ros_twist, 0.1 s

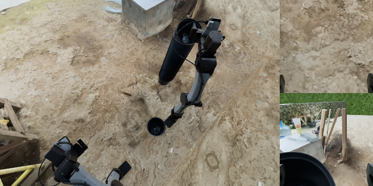R 227 -580 629, 64 -76 3, -76 -64 -5, 97. L 279 357 299, 46 1 -89, 0 -100 -1, 98. Camera 15 82 1114, 30 -28 -91, -68 -73 0

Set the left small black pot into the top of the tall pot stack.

right_twist: {linear: {x: 0.033, y: -0.002, z: 0.081}, angular: {x: -0.66, y: 0.18, z: -0.07}}
right_gripper: {position: 0.098}
left_twist: {linear: {x: 0.000, y: 0.000, z: 0.000}, angular: {x: 0.00, y: 0.00, z: 0.00}}
left_gripper: {position: 0.098}
